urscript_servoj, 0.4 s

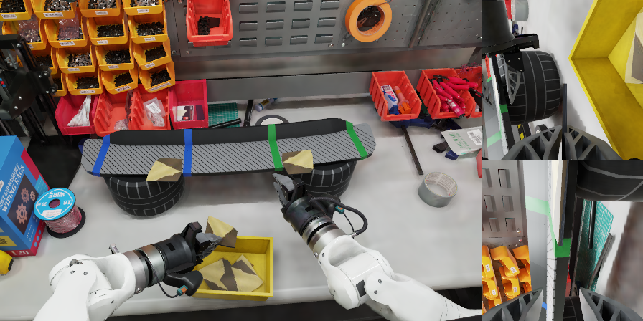R joints -63 -69 37 -122 99 -42 -46, 517 67 152, 94 31 -14, -13 -5 -99, 26. L joints -1 11 8 -113 13 -47 -15, 403 215 133, 45 -76 -46, -23 41 -89, 0. Camera -2 226 849, 65 -10 -76, -15 -99 0
servoj([-1.1054, -1.1999, 0.6434, -2.1311, 1.7271, -0.7329, -0.8018]) # right
rq_move(175) # right
servoj([-0.0154, 0.1973, 0.1378, -1.9766, 0.2314, -0.8264, -0.2543]) # left
rq_move(254) # left

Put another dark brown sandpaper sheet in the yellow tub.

servoj([-1.1303, -1.2140, 0.6708, -2.1320, 1.7140, -0.7054, -0.8015]) # right
servoj([0.1394, 0.2083, 0.0160, -2.0166, 0.2808, -0.8977, -0.3301]) # left
rq_move(255) # left
